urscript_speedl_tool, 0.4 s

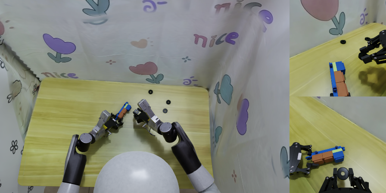R -23 1170 401, -57 57 59, 73 3 68, 25. L -130 1228 387, 57 50 65, 75 0 -66, 28. Camera 1248, 1 92 39, 100 -1 0

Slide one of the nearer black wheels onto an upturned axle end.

speedl(in_tool([0.042, -0.019, 0.091, 0.44, 0.08, -0.33]), a=5) # right
rq_move(203) # right
speedl(in_tool([0.000, 0.000, 0.000, 0.00, 0.00, 0.00]), a=5) # left
rq_move(198) # left
